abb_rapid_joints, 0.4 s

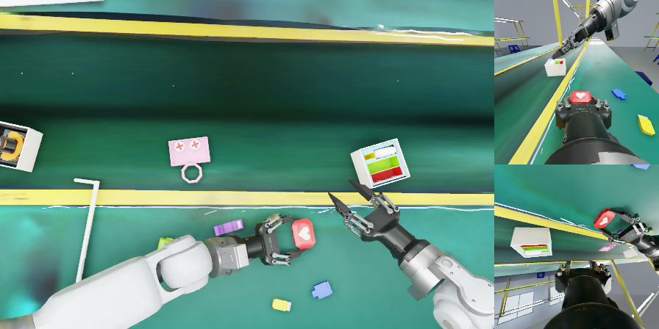R joints -4 13 -77 108 -101 -7 0, 478 -231 117, 67 53 -52, -51 84 19, 54. L joints 27 -58 57 -87 -40 7 13, 382 -165 13, 16 -85 -50, -98 -18 0, 68. Camera 430 12 868, 13 -6 -99, 0 -100 6
T_ROB_R: MoveAbsJ [-3.5,13.4,-77.4,108.4,-100.8,-7.4,0.5], vmax, fine, tool0;
T_ROB_R: g_MoveTo 54.0;
T_ROB_L: MoveAbsJ [27.3,-58.2,56.6,-86.8,-40.2,7.0,12.6], vmax, fine, tool0;
T_ROB_L: g_MoveTo 67.8;

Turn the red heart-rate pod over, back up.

T_ROB_R: MoveAbsJ [-10.3,15.3,-73.8,114.4,-104.1,-9.8,5.8], vmax, fine, tool0;
T_ROB_R: g_MoveTo 60.1;
T_ROB_L: MoveAbsJ [32.3,-50.1,48.6,-93.8,-61.9,11.2,13.7], vmax, fine, tool0;
T_ROB_L: g_MoveTo 26.8;
